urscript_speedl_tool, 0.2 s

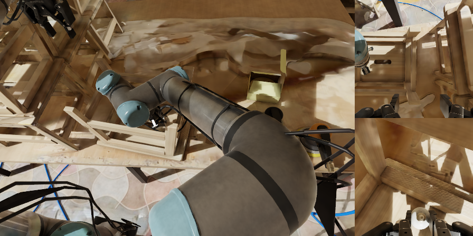R -129 701 430, 40 91 8, 21 0 -98, 29. L -382 340 534, 0 100 0, -97 0 23, 65. Camera 761, -9 84 53, 99 11 0

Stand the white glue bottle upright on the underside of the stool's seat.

speedl(in_tool([-0.011, 0.000, 0.027, 0.00, 0.00, 0.00]), a=5) # right
rq_move(254) # right
speedl(in_tool([0.000, 0.000, 0.000, 0.00, 0.00, 0.00]), a=5) # left
rq_move(64) # left
